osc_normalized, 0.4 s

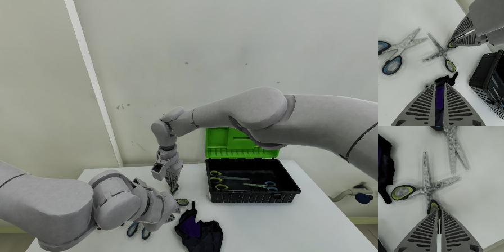R 529 105 23, 6 -1 -100, 43 90 1, 5. L 359 79 80, 40 -27 -88, 56 -68 47, 17. Base. Camera 46 26 626, 86 0 -50, -1 -100 -1

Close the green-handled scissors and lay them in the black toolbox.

[0.004, -0.031, 0.100, 0.008, -0.004, -0.143, 1.00, 0.033, 0.014, -0.010, 0.005, 0.001, -0.001, 0.72, 0.000, 0.000, 0.000]
